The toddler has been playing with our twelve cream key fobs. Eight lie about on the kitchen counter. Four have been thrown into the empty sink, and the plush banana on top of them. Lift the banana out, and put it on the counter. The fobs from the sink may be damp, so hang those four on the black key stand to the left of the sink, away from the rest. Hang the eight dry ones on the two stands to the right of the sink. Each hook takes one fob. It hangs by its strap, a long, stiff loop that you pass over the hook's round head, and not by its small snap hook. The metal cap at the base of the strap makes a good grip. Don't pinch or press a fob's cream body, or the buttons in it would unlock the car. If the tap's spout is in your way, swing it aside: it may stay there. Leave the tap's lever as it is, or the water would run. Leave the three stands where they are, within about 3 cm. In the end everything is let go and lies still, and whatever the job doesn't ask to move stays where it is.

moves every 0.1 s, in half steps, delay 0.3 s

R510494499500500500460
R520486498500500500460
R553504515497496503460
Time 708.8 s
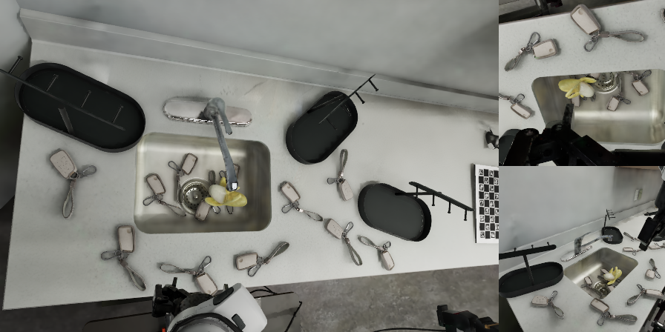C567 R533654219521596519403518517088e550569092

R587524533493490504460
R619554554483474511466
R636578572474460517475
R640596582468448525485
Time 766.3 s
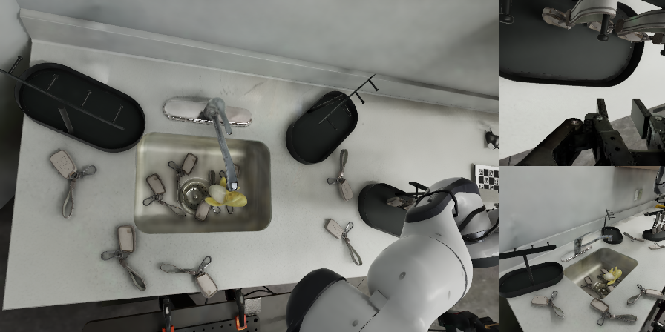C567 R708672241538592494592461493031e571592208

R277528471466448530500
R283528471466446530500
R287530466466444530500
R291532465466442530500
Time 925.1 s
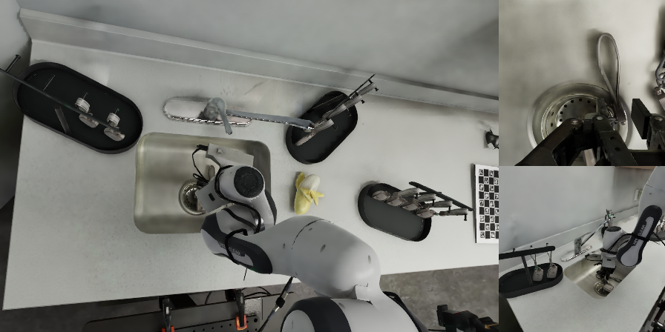C567 R562750274502600506598500479031e573593208

R499512504
R499506504
hold
hold
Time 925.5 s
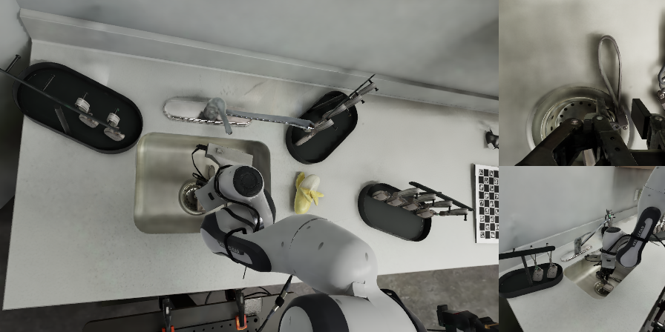C567 R562752275501600506598500479031e573594209

hold
hold
hold
R500498497
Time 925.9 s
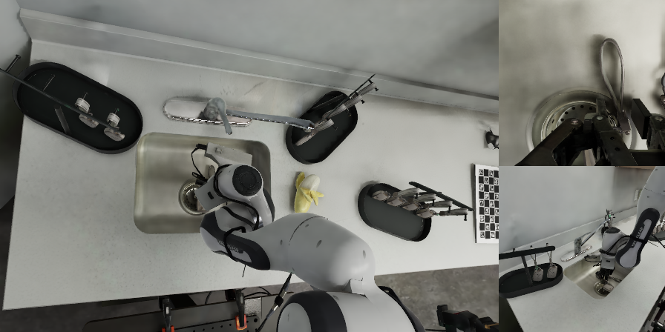C567 R562753276501600506598500479031e573595209

R500498497
hold
R500498497
R500498497
R500498497500500500469
R500498497500500500469
R500498497500500500472
R500498497500500500482
R500498497500500500490
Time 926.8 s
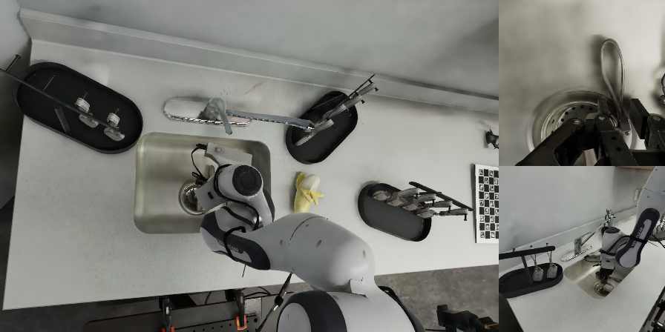C567 R562753276501600506598500479023e573595209

R500498497500500500491
R500498497500500500491
hold
hold
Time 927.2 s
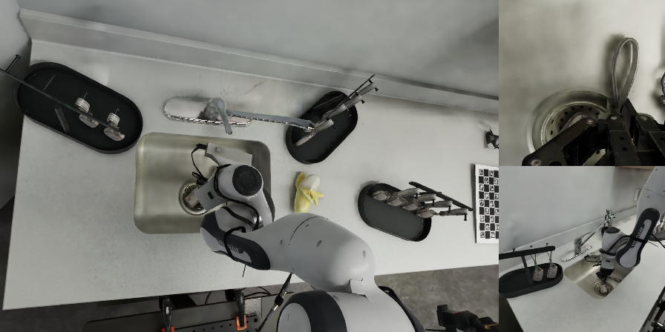C567 R562753276501600506598500479009e573595209

hold
hold
hold
hold
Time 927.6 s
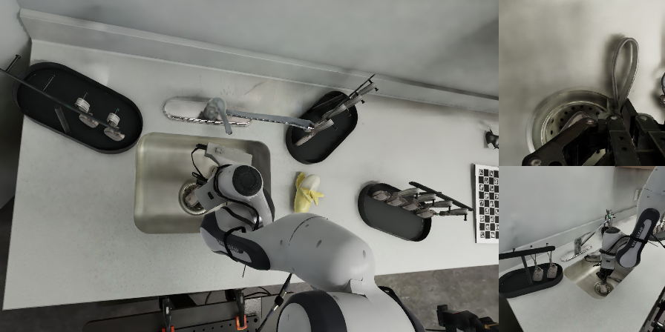C567 R562753276501600506598500479009e573595209

hold
hold
R501490499
R500482497
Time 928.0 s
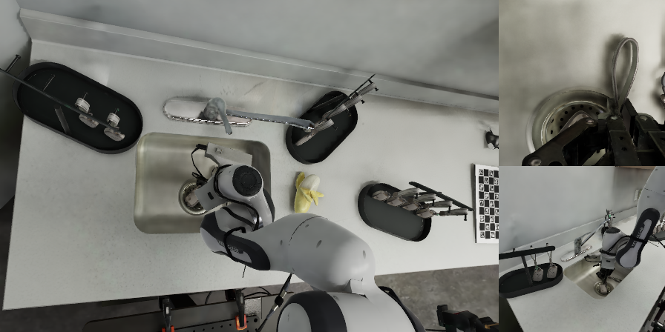C567 R562753275501600506598500479009e573595209

R499458493500508500491
R497438486500518500491
R492404474500542503491
R485378462499562504491
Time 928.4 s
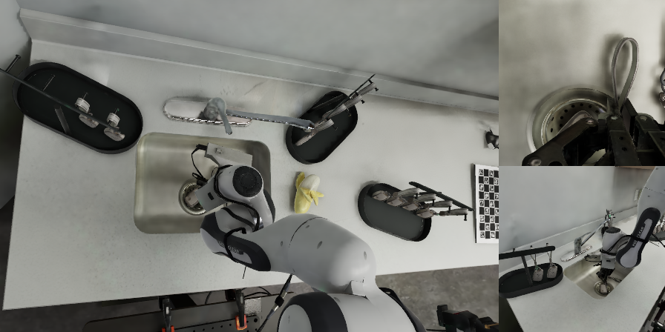C567 R562752275501600507598500479009e573593209

R470366446497584506491
R459362431494598506491
R432388432494606506491
R408418439494608506491
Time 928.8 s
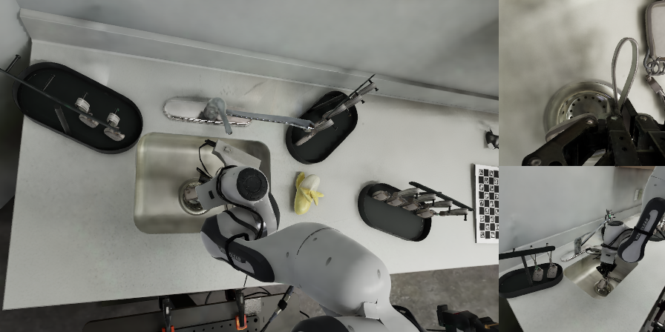C567 R561740274502600509591502459009e570584203

R385452467494606506491
R377478496494606506491
R379496533496600504491
R383506563496594504491
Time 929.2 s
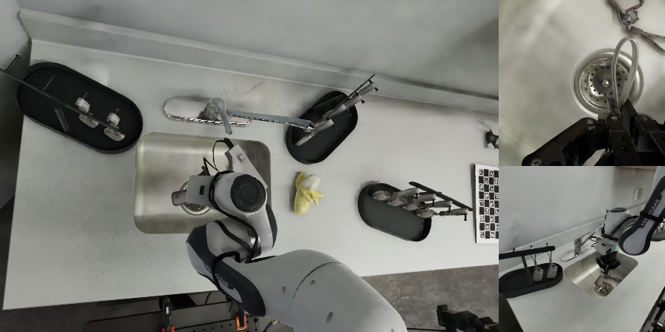C567 R550724267502600509557506418009e561572192

R400514577494570503491
R412526582494548503491
R432536574493526501491
R446542566493514501491
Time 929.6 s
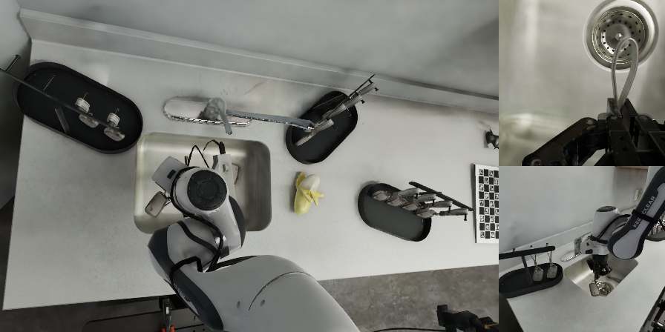C567 R531721269504600508512508401009e550570191

R468546556490508501491
R484548546490506501491
R511546531493504501491
R529544519493504501491
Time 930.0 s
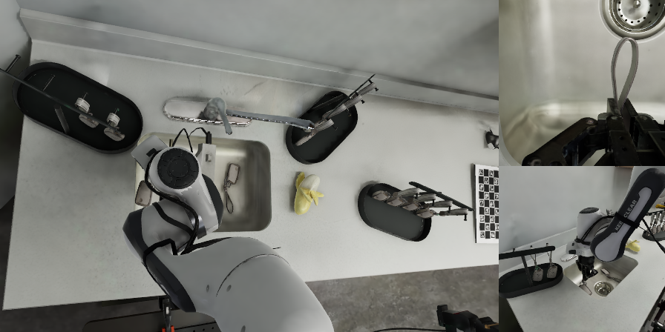C567 R521722278504600508498509400009e545575195

R548544507493502501491
R559544504494500503491e535526528
R566550503496498504491e540530530
R571558501497496506491
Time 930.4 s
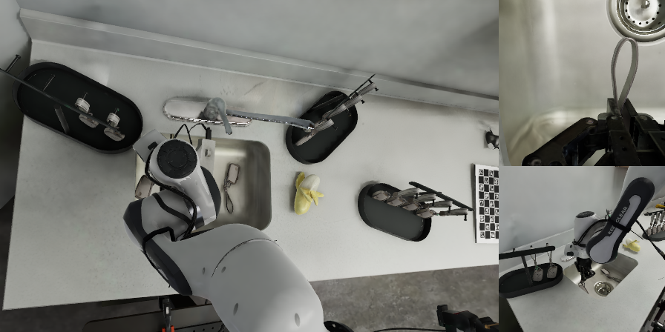C567 R523726281505600507495507400009e545579199

R564570497497494506491
R557578495499494504491
R547586497499494504491
R541590499499494504491
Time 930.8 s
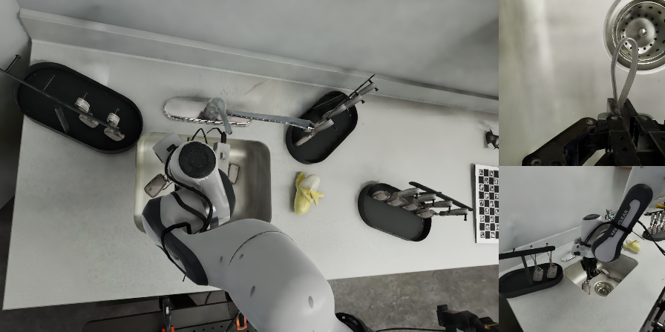C567 R534731280506600505493506400009e548581202

R531586503499494504491
R522580509500492503491
R512566516500492503491
R505554520500494503491
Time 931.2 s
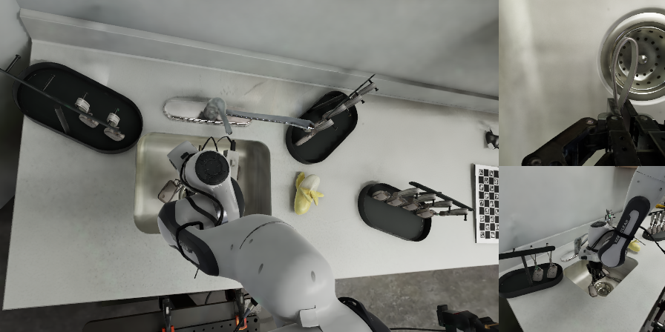C567 R542741278505600505492505400009e552586206

R501538521500494503491
R501528521499494501491
R502524520499494501491
R501522518499494501491
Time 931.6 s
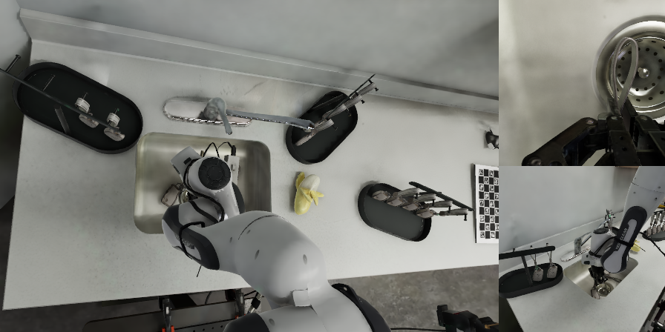C567 R544748277505600505493505400009e552590209

R503522517499494501491
R501522516499494501491
R501520513
R501516510
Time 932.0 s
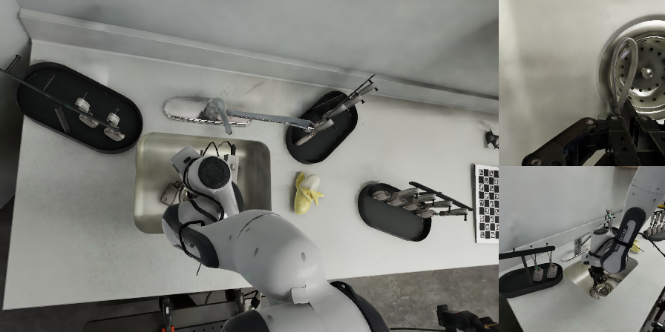C567 R544749277505600505493505400009e552591210

R499508504
R497506497
R496504493
R493502493
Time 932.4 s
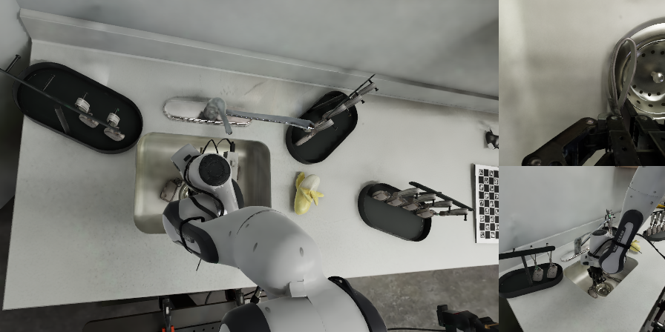C567 R545751280504600506495506400009e553594211

R496496496
R497496497
R500496497
R501494499
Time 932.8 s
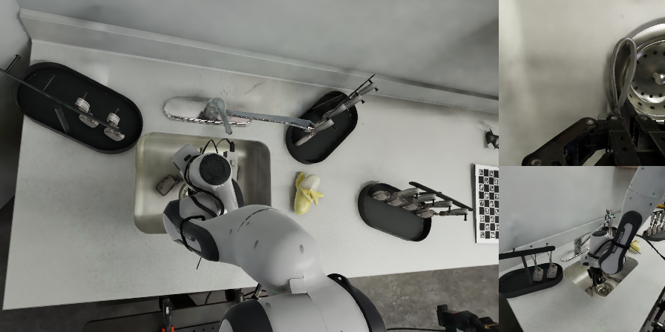C567 R545752279504600505496505400009e553595212

R503494500
R503494500
R503494500
R501494499
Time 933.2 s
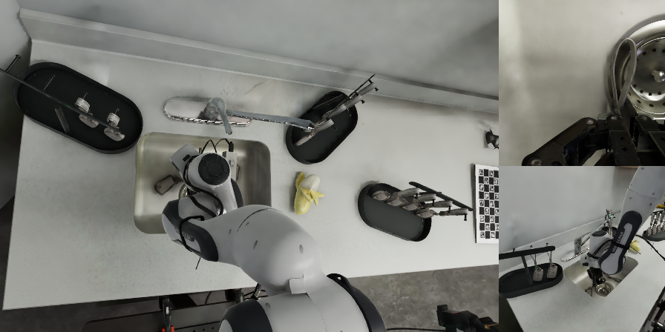C567 R544752279504600505496505400009e553595212

R501494499
R501494499
R501494499
R501496499500500500522
R500496497500500500522
R500496497500500500521
R500498497500500500512
R499500496
R499500496
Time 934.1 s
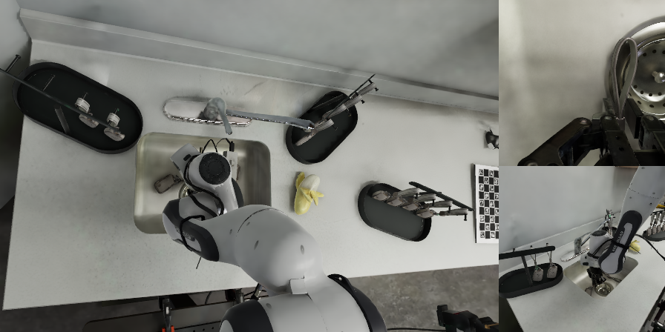C567 R545752280504600505496505400023e554594212

R499500496
R499500496
R499500496
hold
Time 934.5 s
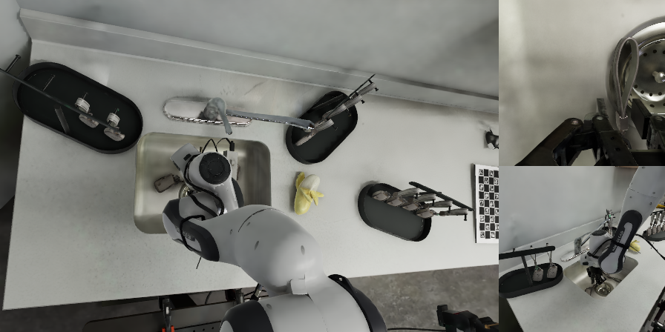C567 R545751280504600505496505400031e554594212

hold
hold
hold
hold
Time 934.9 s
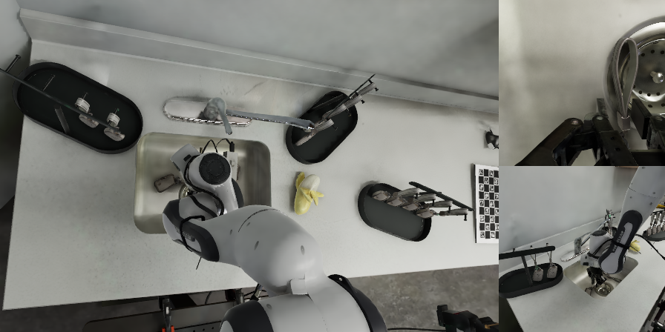C567 R545752279504600504495504400031e554594212

R499494501500500503500
R499486501501500507500
R496482501503502517500
R499482501504502527500
R501486501506504538500
R506494503509504547500
R504498507510506554500
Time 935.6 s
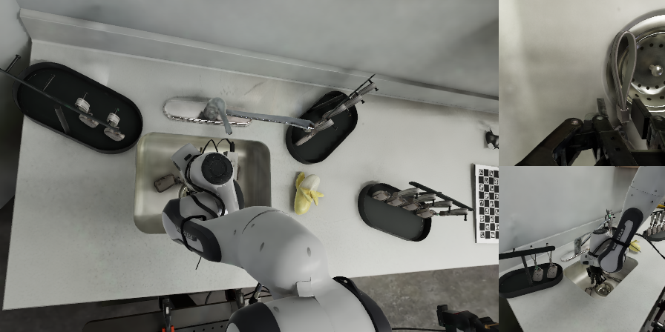C567 R543750279500600504494504400031e557593211

R498508510512508555500
R493514515513508560500
R486518520513510562500
R480518522514510561500
